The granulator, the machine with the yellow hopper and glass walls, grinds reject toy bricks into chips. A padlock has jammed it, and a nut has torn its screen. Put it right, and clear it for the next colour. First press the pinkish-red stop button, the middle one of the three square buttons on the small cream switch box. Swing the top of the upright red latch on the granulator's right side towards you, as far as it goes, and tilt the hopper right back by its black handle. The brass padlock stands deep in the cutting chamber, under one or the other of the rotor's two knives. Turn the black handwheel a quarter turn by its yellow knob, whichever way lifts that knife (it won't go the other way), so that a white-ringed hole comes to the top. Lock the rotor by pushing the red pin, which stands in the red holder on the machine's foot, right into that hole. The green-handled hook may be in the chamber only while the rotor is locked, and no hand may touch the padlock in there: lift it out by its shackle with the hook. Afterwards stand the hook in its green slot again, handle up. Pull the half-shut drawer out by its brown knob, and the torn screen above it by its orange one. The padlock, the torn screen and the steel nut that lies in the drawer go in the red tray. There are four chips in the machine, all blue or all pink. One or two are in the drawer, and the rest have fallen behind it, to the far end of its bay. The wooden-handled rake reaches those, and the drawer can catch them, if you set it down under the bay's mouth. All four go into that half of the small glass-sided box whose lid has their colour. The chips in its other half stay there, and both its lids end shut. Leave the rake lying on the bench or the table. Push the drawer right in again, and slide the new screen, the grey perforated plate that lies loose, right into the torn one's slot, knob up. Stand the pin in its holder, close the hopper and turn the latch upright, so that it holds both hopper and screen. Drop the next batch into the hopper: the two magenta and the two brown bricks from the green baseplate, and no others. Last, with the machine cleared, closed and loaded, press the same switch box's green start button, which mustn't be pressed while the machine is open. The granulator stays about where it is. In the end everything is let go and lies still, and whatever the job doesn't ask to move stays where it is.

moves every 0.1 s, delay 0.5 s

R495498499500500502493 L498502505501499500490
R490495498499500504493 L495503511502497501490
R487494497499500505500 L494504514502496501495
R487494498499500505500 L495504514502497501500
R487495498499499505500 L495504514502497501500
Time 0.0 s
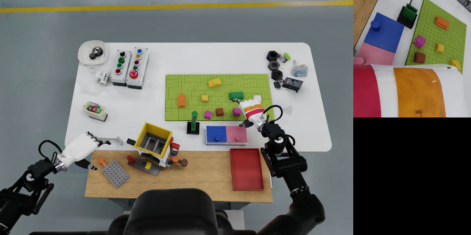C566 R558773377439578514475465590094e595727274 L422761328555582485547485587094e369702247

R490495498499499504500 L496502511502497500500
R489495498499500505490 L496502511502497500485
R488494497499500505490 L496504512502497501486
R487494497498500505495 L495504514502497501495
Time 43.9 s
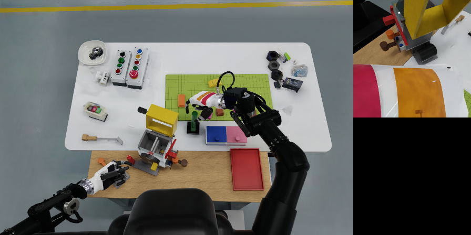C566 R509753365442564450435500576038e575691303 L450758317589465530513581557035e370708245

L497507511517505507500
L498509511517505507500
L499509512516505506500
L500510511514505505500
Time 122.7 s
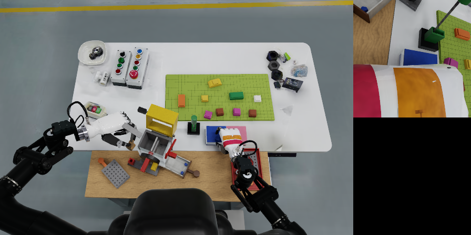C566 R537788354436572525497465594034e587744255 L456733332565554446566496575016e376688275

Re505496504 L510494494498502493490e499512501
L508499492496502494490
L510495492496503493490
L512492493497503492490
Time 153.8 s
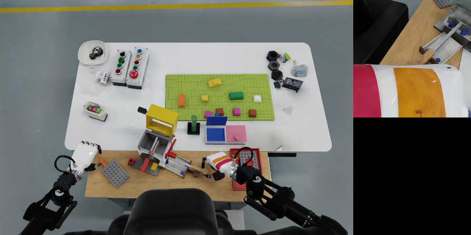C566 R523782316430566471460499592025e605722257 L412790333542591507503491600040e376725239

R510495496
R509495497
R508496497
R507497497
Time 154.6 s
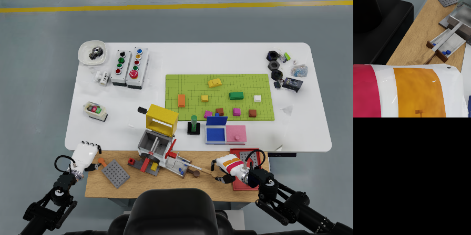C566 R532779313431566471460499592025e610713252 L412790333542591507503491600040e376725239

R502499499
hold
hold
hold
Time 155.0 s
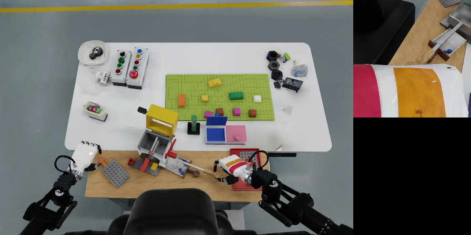C566 R534777312431566471460499592025e611710250 L412790333542591507503491600040e376725239

hold
hold
hold
R495508489501496501490
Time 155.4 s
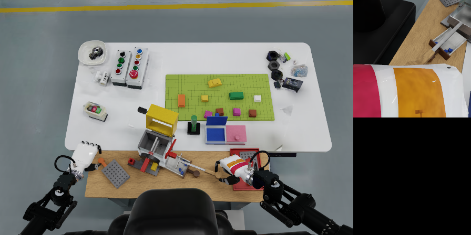C566 R535777311431566471461499592025e611709250 L412790333542591507503491600040e376725239

R490517478501492503490
R489524472500491503490
R491525474500492502490
R491523476500493502490
R494515485499496502490
R497515492499498500490
R499517496
R498517495499499499490
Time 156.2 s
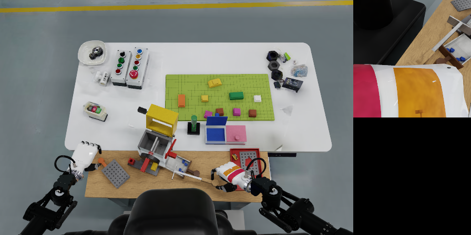C566 R531783303432565465451495587025e610712248 L412790333542591507503491600040e376725239

R498514496
R498511497499499499490
R499509499
R500508500
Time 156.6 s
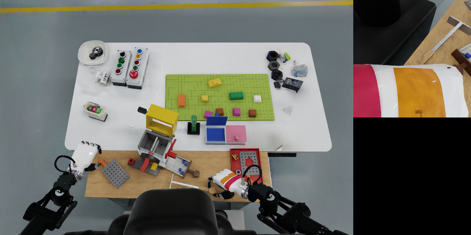C566 R529790298434564461446495584025e609715247 L412790333542591507503491600040e376725239

R500508500
R500507500
R500507500
R500506500
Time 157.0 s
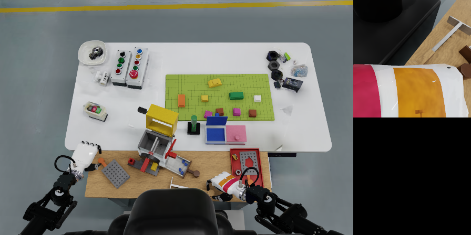C566 R529795297435564460445497584025e608719247 L412790333542591507503491600040e376725239

R499503500
hold
hold
hold
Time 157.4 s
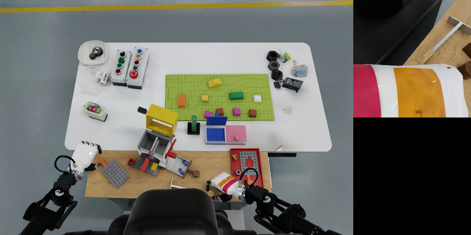C566 R529798297435564460445497583025e607720247 L412790333542591507503491600040e376725239

R500501500500500500525
R500501500500500500525
R500501500500500500515
R500500500500500500505
hold
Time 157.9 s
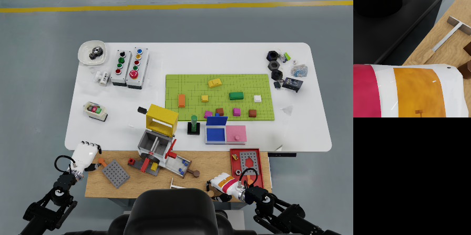C566 R529798297435564460445497583025e607721247 L412790333542591507503491600040e376725239

hold
hold
R500487502
R500475503
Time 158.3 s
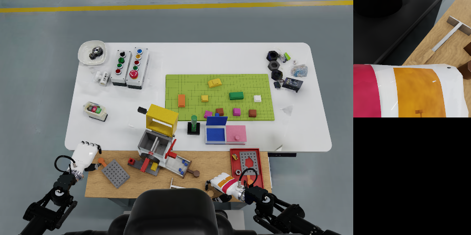C566 R528799297435564459445497583039e607721247 L412790333542591507503491600040e376725239

R495476516501506501500
R490484527501513501500
R490491520500509502500
R489495518500508502500
R491499521500510502500
R489499521500509502500
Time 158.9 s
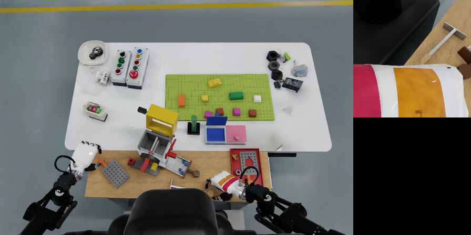C566 R528793298434564461447497585040e608719248 L412790333542591507503491600040e376725239

R493500514500506501500
R494501511501505501500
R496503511500505501500
R496503510500505501500
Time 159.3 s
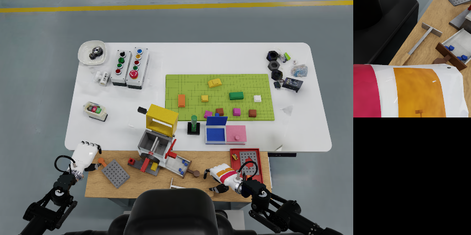C566 R525790307428563471460496592040e606722249 L412790333542591507503491600040e376725239

R497502509500504501500
R496502507500503501500
R497502507500503500500
R497502506500503500500
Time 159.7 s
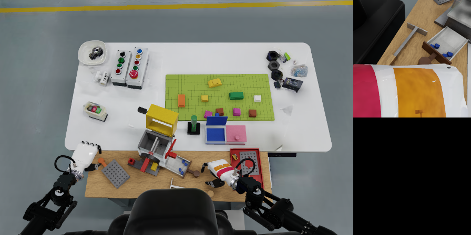C566 R522790313424562478469495595040e603727250 L412790333542591507503491600040e376725239

R497502506500503501500
R498501505
R499500502
R500500501
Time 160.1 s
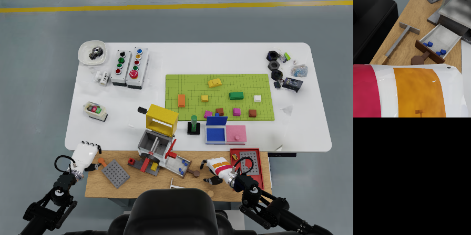C566 R521791316423561482474494596040e601730251 L412790333542591507503491600040e376725239

hold
hold
R496503500
R493506499
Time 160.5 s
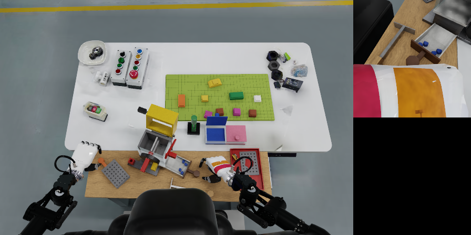C566 R520792318422560485476494597040e600732252 L412790333542591507503491600040e376725239

R491507498
R493505498
R494504499
R495504499
R495504499
R495504499
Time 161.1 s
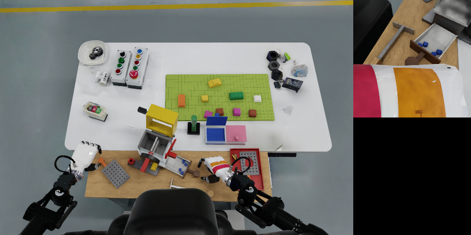C566 R518793318422560485477494597040e598733252 L412790333542591507503491600040e376725239

R496504499
R498502499500500500469
R499501500500500500469
R500500500500500500484
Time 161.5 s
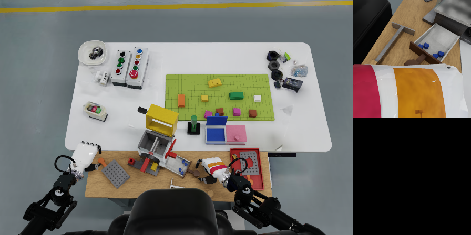C566 R516795318422560485477494597040e597735253 L412790333542591507503491600040e376725239

R500500500500500500490
R500500500500500500490
R500500500500500500490
hold
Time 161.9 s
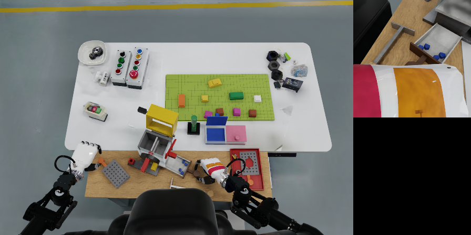C566 R515796318422560485477494597027e596736253 L412790333542591507503491600040e376725239

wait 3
R507496496
R514492493
R526485493
R533481495
R537482500
R536485503
R536487506
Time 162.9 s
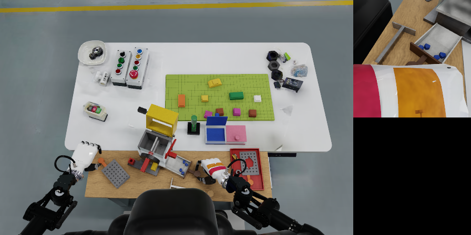C566 R516795317422560485477494597025e597734252 L412790333542591507503491600041e376725239

R536489508
R537492510501500499490
R537492511501499499490
R535491514500497499490
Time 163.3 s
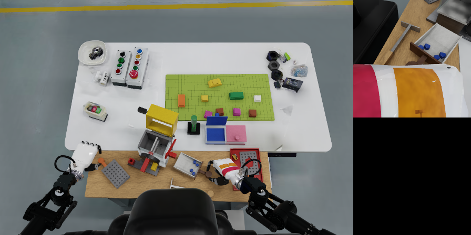C566 R528788315421560485477494597025e605724248 L412790333542591507503491600041e376725239

R534489517500496499490
R533487520501495499490
R531487522501497499490
R529487524
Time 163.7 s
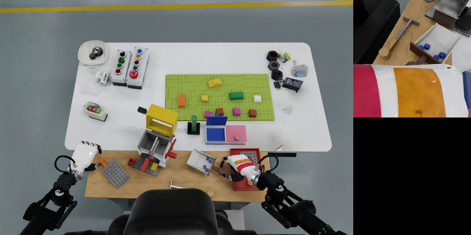C566 R542784318421559484476494597025e610714246 L412790333542591507503491600041e376725239

R527486524
R526489525500501500490
R523493524500503500490
R518495521501504500490
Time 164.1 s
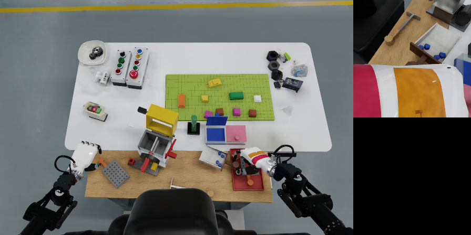C566 R555780324423560479470494595025e611708249 L412790333542591507503491600041e376725239

R512496515
R510498512500502500490
R508500510500503500490
R507500509
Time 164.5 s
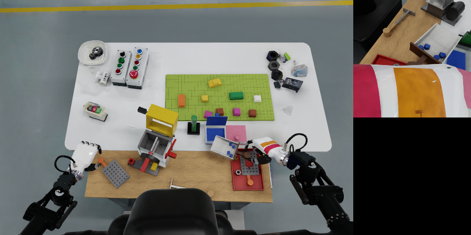C566 R566775333423560480470494595025e611707252 L412790333542591507503491600041e376725239

R505500507500502501490
R504500506
R503500505500502500490
R504500506
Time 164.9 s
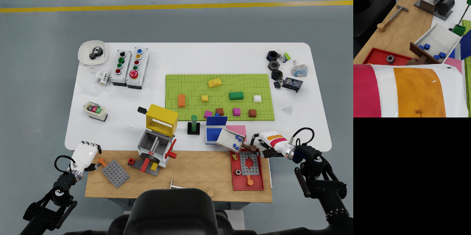C566 R572775339422561483474494596025e610708255 L412790333542591507503491600041e376725239

R503500505500501500490
R503500504
R501500502
hold
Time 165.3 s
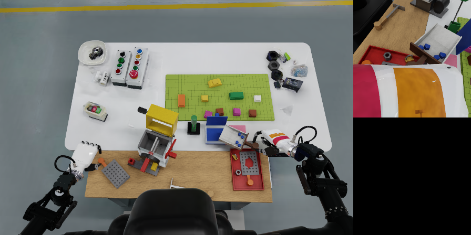C566 R574775341422560485477494597025e610709257 L412790333542591507503491600041e376725239

hold
hold
hold
R500498503496499498490
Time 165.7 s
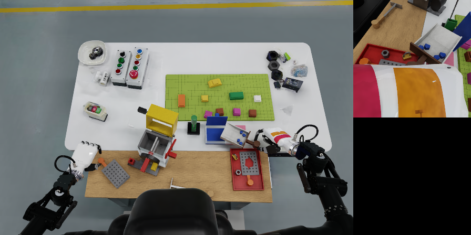C566 R576775343422561487479494597025e610710258 L412790333542591507503491600041e376725239

R501496506492496495490
R501491512491494492490
R500488516490492491490
R498486518490491490490
R497485520491491489490
R495484520493491488490
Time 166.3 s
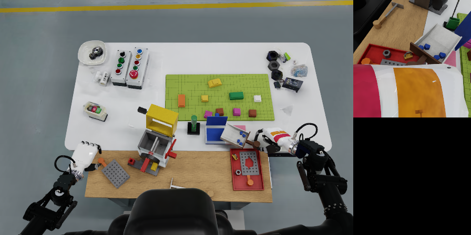C566 R576775343423562482477499597025e609709260 L412790333542591507503491600041e376725239

R494485519493491487490
R491485518495490487490
R489486518496490486490
R489487515498491487490e474477527
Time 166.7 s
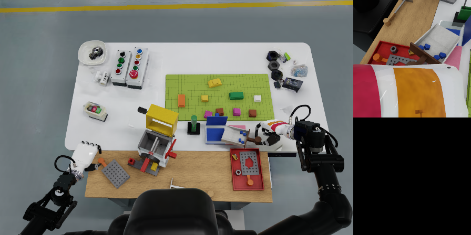C566 R577772348436567463467519593025e604707274 L412790333542591507503491600041e376725239

R489488513499491488490e476477522
R494489511500492488490
R491490511500492490490
R490491508500493490490
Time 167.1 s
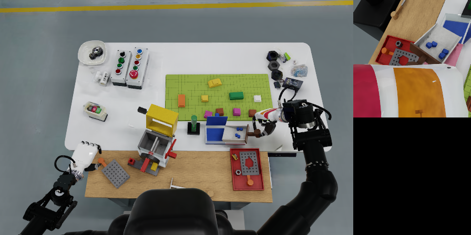C566 R576767354455573449461535585025e595701288 L412790333542591507503491600041e376725239

R489491508500493490490
R489492507500492490490e480484510
R489492507501492490490e480483510
R491491507502493488490
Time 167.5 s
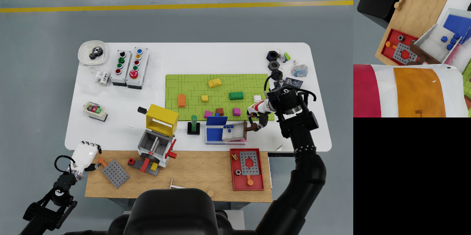C566 R572763358474578443458544579025e587693297 L412790333542591507503491600041e376725239

R489492506501493489490
R491495503501495494490
R492496501501497495490
R494496500501498493490e490489502
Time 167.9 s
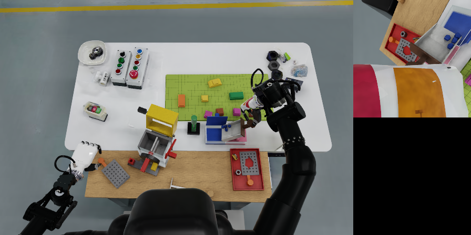C566 R568760361491580440456551574025e579689301 L412790333542591507503491600041e376725239

R491496501501498493490e486487503
R496496501501498495490
R496497500501499496490
R495498499501500495490
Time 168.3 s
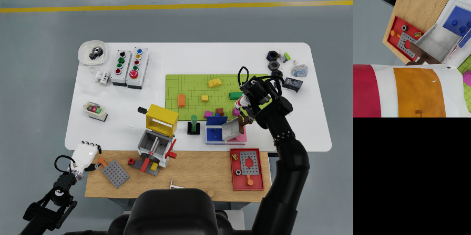C566 R565758363506581441457555572025e574685303 L412790333542591507503491600041e376725239

R492497499501500495490
R492497499500500495490e487490502
R495498500500499497490e488489501
R501498502501499497490
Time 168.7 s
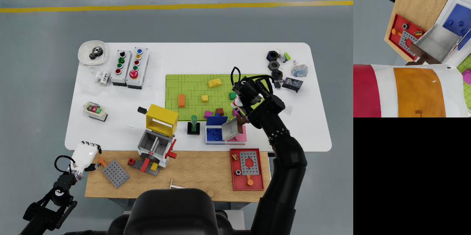C566 R563756363513581443460558572025e571682304 L412790333542591507503491600041e376725239

R502499501
hold
hold
R498495497500500502490 L498505500
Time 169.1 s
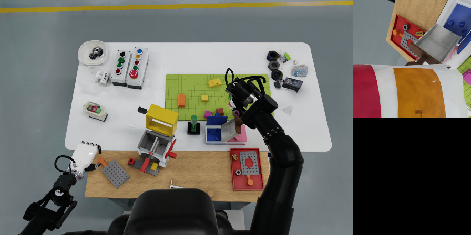C566 R560756363518580442464560572025e568681305 L412790333542591507503491600041e376725239

R496490495499500504490 L497509499
R497486495499501504490 L498512499
R498488496499501503490 L499510500501500499500
R496496493499501505490e503487495 L500508500
R494502490499501508490e507488494 L502507500
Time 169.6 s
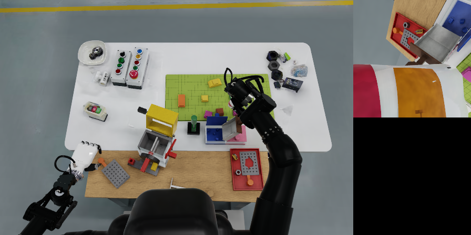C566 R560755363519580443464560572025e567679305 L412790333542591507503491600041e376726239

R498502490499501507490 L503507500
R496503489498501508490 L503507501
R495503491499501507490 L503506500
R495505490499501507490 L502503500e498498505
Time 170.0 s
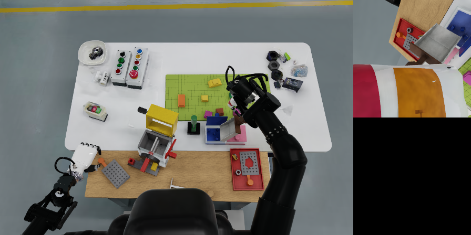C566 R558751360514580441461559571025e569676304 L411794333542590508503490599041e377728239

R494505490499501507490e509494494 Le497496505
R494506489499501508490e509493493 L497498503
R495504490500502507490 L499499502
R495504489500502507490
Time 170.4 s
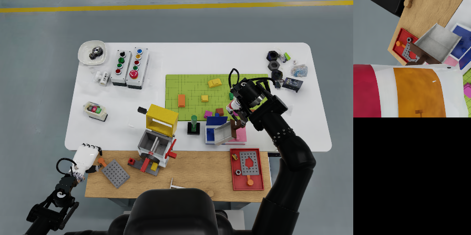C566 R556752356505580440456556570025e572673301 L411797333542590508503490599041e378729240

R494506489501502507490 L500501499500500500468
R494507489501502508490 L500501500500500500468
R493507489501503508490 L500501500500500500486
R493507489501503507490e512498492 L500501499499500500493
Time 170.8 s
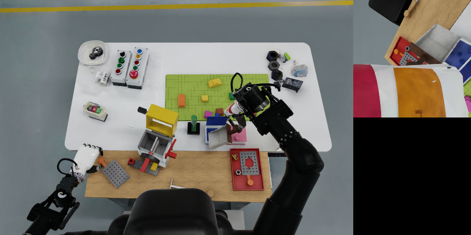C566 R552754352495579439451552570025e576672299 L412797333543590508503490599041e377729241

R493507489501503507490e511499492 L500501499499500500493e497496504
R498504493501502504490 L500501499500500500493e497496504
R497505493502502504490
R494506491502503506490
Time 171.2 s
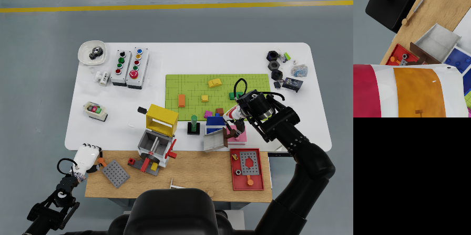C566 R549757348485579440448545573025e582672296 L412797333543590508503490599023e377729241

R493507488502504507490
R494508489503504507490
R493508489502504507490
R496505493501503504490
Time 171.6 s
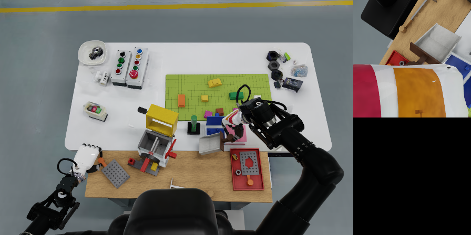C566 R547759344477579442447540575025e586672293 L412797333543590508503490599023e377728242

R496504493502503504490
R494505491503504505490
R494507488502505506490
R493507488503505506490
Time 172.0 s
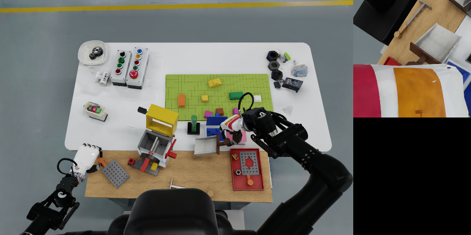C566 R544762341467578447448532579025e591674289 L412797333543590508503490599023e377728242

R493507488503505506490
R493506487502504506490
R494506488502505505490
R493507488503505505490 Le498496504
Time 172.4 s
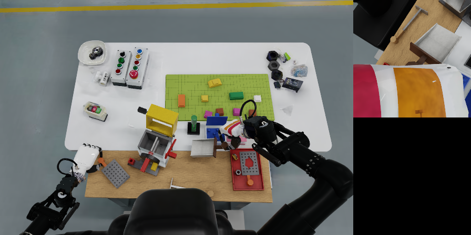C566 R541764337460578451450526583025e594675286 L412797333543590508503490599023e377728242

R493507487503505505490 Le498496504
R494507487502505505490
R496505491501503504490
R496505491501503504490
